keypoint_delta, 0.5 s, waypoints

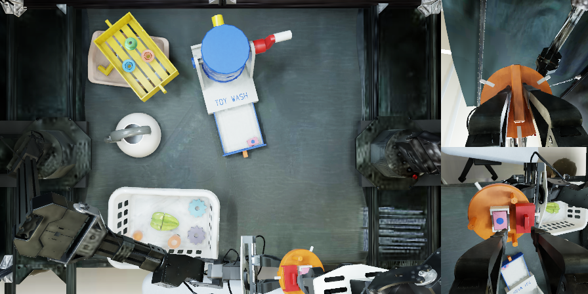R 161 529 -226, -38 87 -33, -92 -37 8, 26. L 155 614 -249, 95 -29 11, -3 26 97, 12. Camera 870, 1 100 1, 100 -1 0

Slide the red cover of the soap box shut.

R477488494511508519517516515 L500500500500497489500503511
